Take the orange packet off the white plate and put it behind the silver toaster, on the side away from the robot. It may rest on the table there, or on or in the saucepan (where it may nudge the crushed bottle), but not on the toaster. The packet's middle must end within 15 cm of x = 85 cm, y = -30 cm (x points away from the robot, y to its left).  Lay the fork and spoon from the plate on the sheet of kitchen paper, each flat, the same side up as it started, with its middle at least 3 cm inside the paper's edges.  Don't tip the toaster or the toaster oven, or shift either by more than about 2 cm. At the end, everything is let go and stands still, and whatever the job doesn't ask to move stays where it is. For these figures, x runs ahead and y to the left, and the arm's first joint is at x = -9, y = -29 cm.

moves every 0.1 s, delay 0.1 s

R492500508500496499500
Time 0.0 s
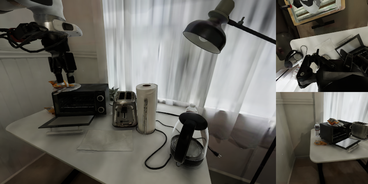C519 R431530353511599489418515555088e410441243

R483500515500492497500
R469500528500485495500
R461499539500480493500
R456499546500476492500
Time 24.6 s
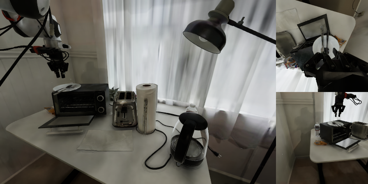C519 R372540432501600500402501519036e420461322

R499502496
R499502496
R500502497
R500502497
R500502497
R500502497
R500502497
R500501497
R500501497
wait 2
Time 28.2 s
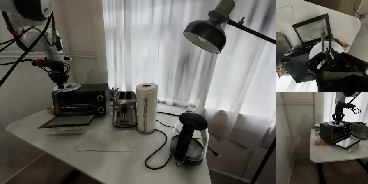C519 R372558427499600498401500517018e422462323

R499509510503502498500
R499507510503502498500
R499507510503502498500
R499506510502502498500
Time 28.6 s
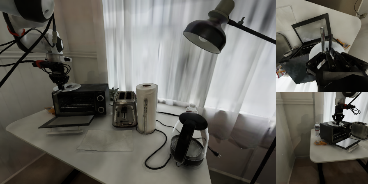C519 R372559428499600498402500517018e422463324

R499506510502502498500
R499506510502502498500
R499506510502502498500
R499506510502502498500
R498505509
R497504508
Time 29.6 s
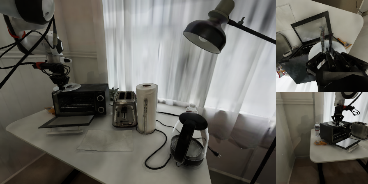C519 R372561429501600499402501519018e421464325

R499499505
R499499504
R499499504
R499499504
R499499504
R499499504
R499499504
R499500503
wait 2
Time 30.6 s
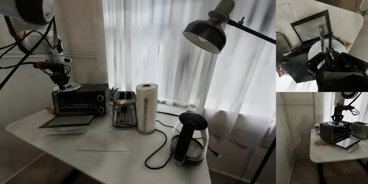C519 R372561430501600500402501519018e421464325

hold
hold
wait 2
R500499499500500500482
R500500499500500500482
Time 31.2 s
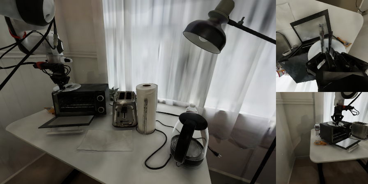C519 R371561430501600500402501519016e421464325

R500500499500500500486
R500500499500500500493
R500500499500500500493
R500500499500500500493
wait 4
R500488499500499500493
R500476499500498500493
R508462493500491500493
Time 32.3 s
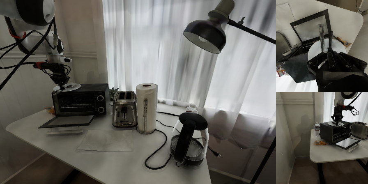C519 R371560431501600500402501519007e421464325

R516451485499484500493
R533462470498480500493
R548478457498478501493
R559495445497477500493
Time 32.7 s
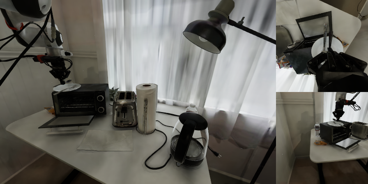C519 R375550430501600502400501506007e423460321

R564506439498477500493
R563509438500477500493
R562509437501477500493
R561508436501477500493
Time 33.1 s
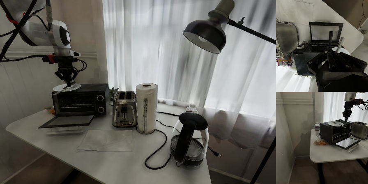C519 R393551418500600499401500483007e428450309

R561507436501478499493
R561506438502478499493
R561506439502478499493
R562508441503478499493
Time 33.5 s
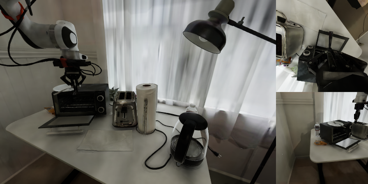C519 R413555401499600498409498459007e426443293

R562510442503477499493
R559518445503477499493
R556525447503476499493
R550535452503476500493
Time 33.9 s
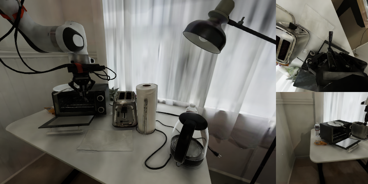C519 R430559388500600498418499442007e423439284

R545543456502476500493
R539551461502476500493
R535556466502476500493
R532562471502476500493
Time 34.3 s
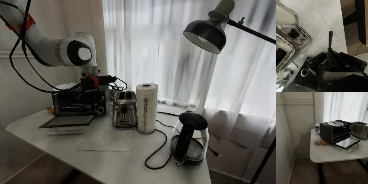C519 R445574375500600499436499423007e426439283

R531566475501477500493
R525568480501480500493
R520568485501484501493
R511564492501489501493
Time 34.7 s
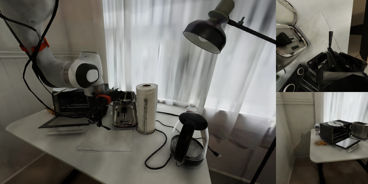C519 R453593368502600499453500412007e434443291

R505559497501493502493
R501545501501497502493
R499533505
R499522508
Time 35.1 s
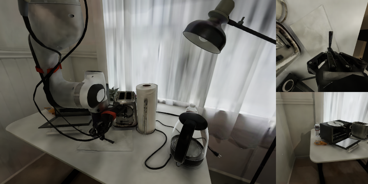C519 R455609365500600499458499409007e444449301

R500516508
R500510507
R500505505
R500502505
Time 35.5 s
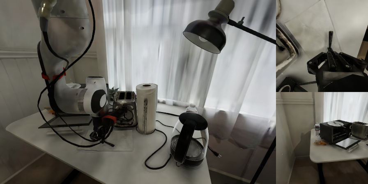C519 R454613366500600499458499409007e446452305

R501500504
R501500504
R501500504
R500500504
R500500504
R500500503
R500500503
R500500503
R500500503
R500500503
R500500503
R501501502
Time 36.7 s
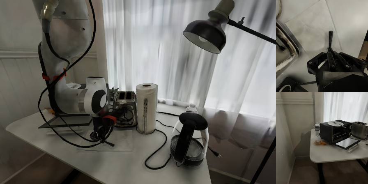C519 R454613367500600500458500409007e446452306

R501501501
hold
hold
hold
R500500501500500500518
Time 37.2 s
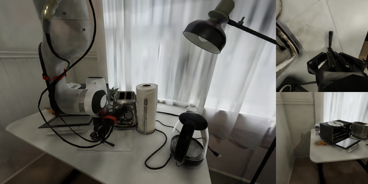C519 R454613367500600500458500409007e446453306

R500500500500500500518
R500500500500500500517
R500500500500500500507
hold
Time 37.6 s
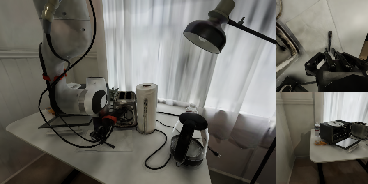C519 R454613367500600500458500409025e446453306

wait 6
R500488500
R500476500
R496455502500503500500
R493436502499506500500
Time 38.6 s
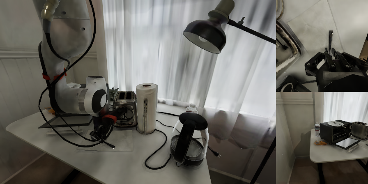C519 R454611368499600501457501410025e445451304

R488422502498511499500
R483416502498515498500
R480416502498517498500
R478418503498519499500
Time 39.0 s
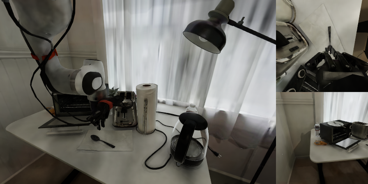C519 R450589374500600502444502417025e434443292

R473422506498521500500
R469425510498522500500
R462432516498523501500
R456438521498524501500
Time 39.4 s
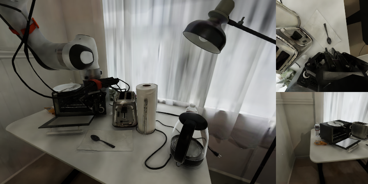C519 R443567380502600503427503432025e424439281

R449449526498524502500
R445457531498524503500
R441469535497524503500
R439478539497523503500
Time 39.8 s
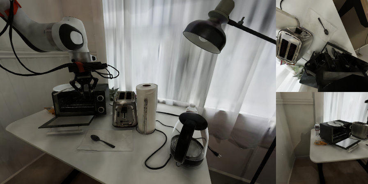C519 R429553390503600504412504452025e420439280

R439488543496522503500
R439494545496521503500
R439497547496521503500
R439498548496521504500
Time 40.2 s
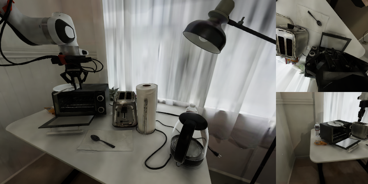C519 R414549402503600504404504471025e423441288

R438497548495521504500
R438496548495521503500
R438495548495520503500
R439495548496520502500
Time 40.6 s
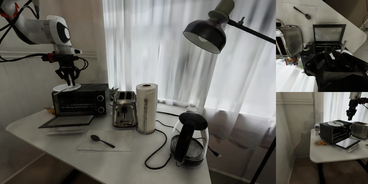C519 R394547418502600504400502495025e426448305

R449496541496517502500
R458497534495515501500
R475499521495509501500
R487499511496505501500
